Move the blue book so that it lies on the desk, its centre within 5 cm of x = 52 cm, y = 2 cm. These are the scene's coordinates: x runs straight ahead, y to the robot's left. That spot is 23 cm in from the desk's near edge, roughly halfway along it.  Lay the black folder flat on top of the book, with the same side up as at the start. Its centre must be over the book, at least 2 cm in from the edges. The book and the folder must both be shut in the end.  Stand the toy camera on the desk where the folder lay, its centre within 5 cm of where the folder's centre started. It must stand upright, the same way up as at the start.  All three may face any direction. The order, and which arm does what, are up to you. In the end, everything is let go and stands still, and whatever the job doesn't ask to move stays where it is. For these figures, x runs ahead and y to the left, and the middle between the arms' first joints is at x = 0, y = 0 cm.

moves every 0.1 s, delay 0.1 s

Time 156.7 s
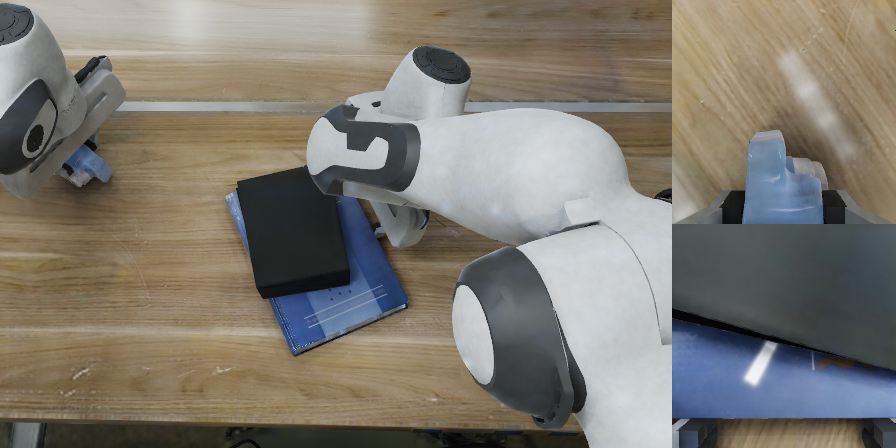C565 R510759381473596488459500591078e547635299 L410751393501600500443500418042e397639292

L500502501500500500524
hold
hold
L500502500
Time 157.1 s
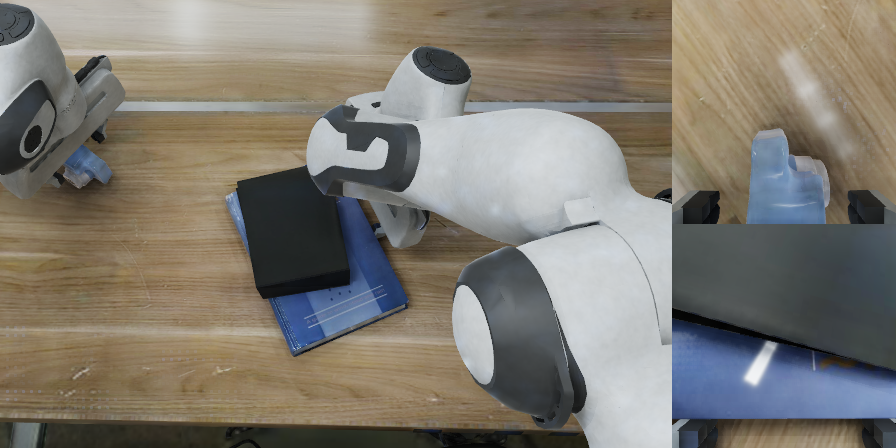C565 R510759381473596488459500591078e547635299 L410751394500600500443500418071e395641292

L500502500
hold
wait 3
R506493504 L499487500
R513486507 L499474501
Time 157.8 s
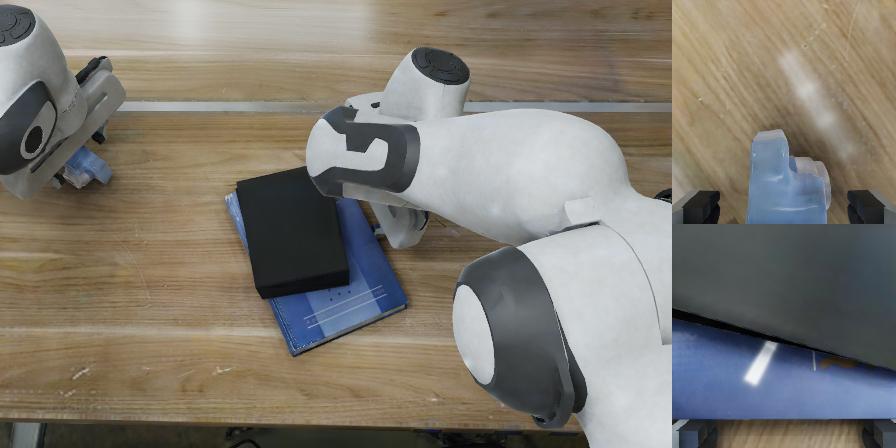C565 R509759380473596488459500591078e547635299 L410752394500600500443500418071e395641292

R522469510 L495457502
R526458511 L493452502
R528452512 L488455505e493489487
R529455512 L486459507e492495490
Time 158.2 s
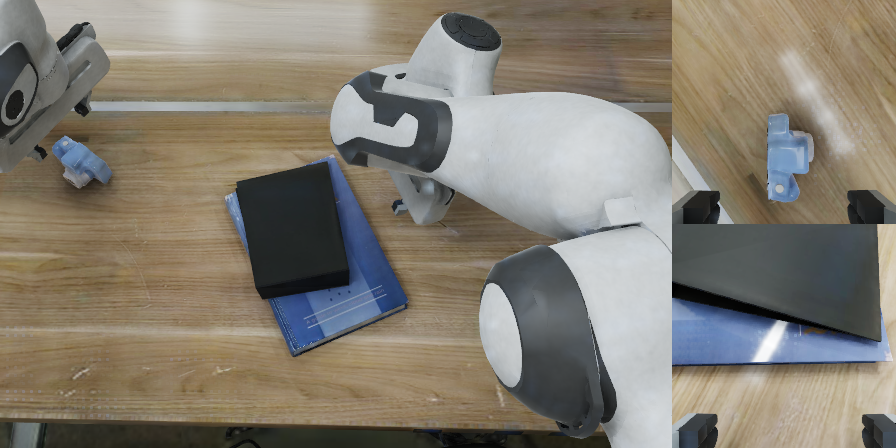C565 R518746385473596489460499592078e552629296 L408734396500600500444500417071e396634288

R524469510 L489473506
R518481507 L495485503
R507494503 L502496500
R503498501 L501497499e495503498
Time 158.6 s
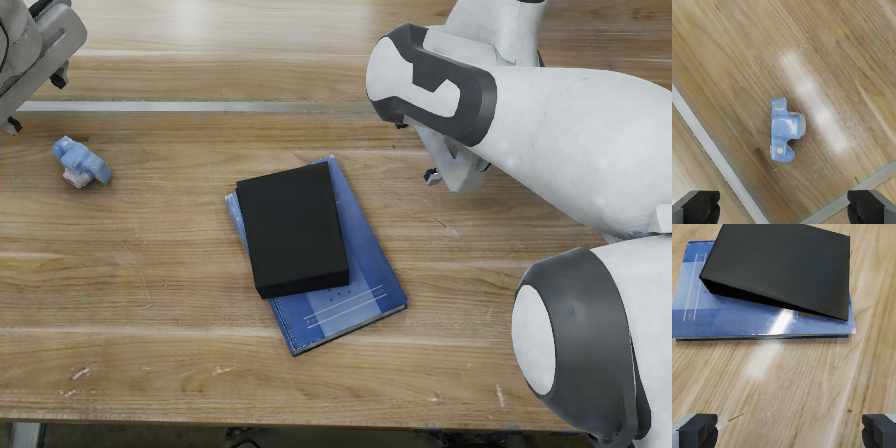C565 R526734388473596488460500592078e555624293 L404725398500600500444500417071e394633286

R501498500 L500498499e495503498
R502499501
R502499501
R502499501
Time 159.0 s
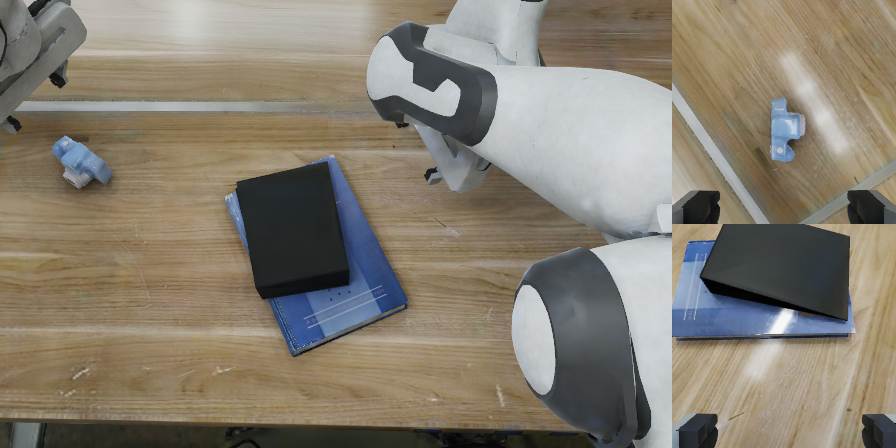C565 R526734388473596488460500592078e555624293 L404724398500600500444500417071e393634285

R502499500
hold
hold
hold
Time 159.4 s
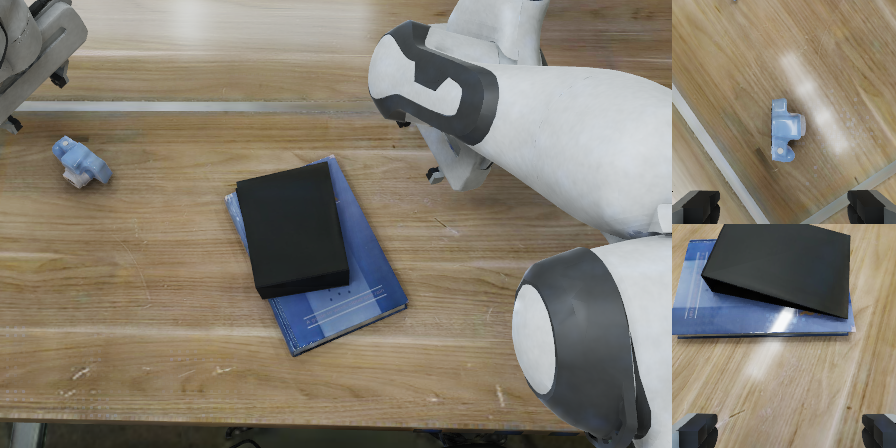C565 R526734388473596488459500591078e555624293 L404724398500600500443500418071e393634285

hold
hold
hold
hold
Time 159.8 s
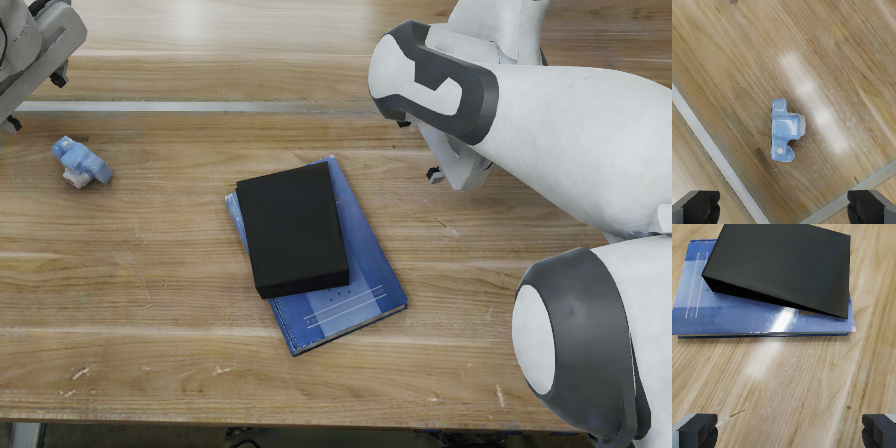C565 R526734388473596488459500591078e555624293 L404724398500600500443500418071e393634285

hold
hold
hold
hold
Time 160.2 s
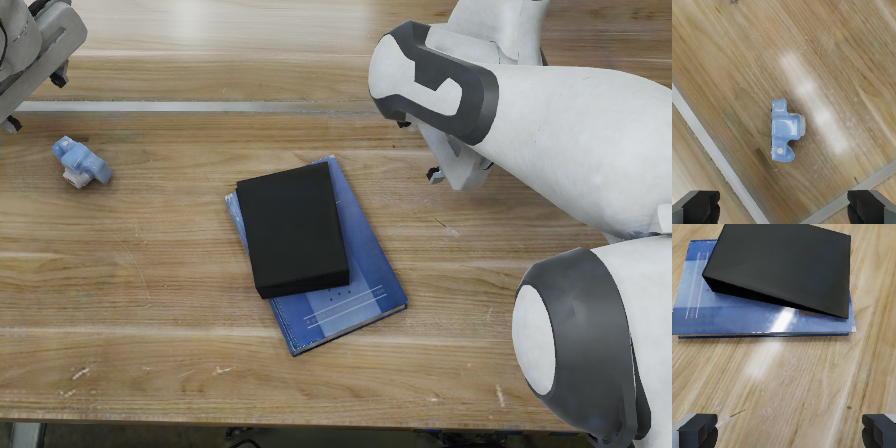C565 R526734388473596488459500591078e555624293 L404724398500600500443500418071e393634285

hold
hold
hold
hold
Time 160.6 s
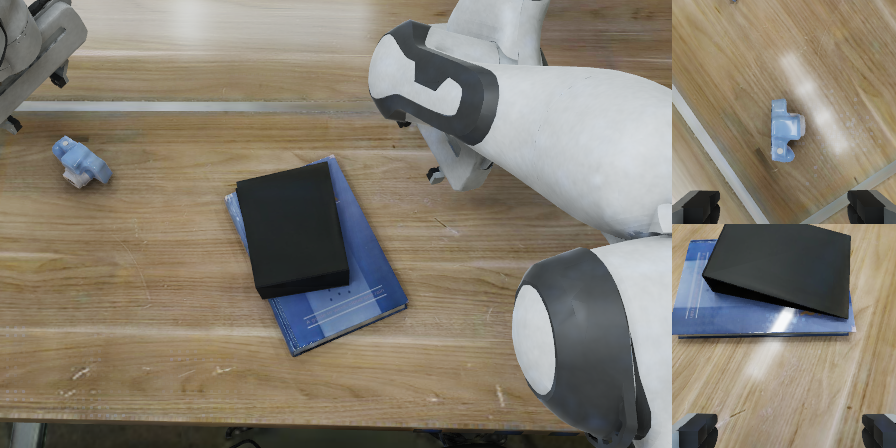C565 R526734388473596488459500591078e555624293 L404724398500600500443500418071e393634285

done
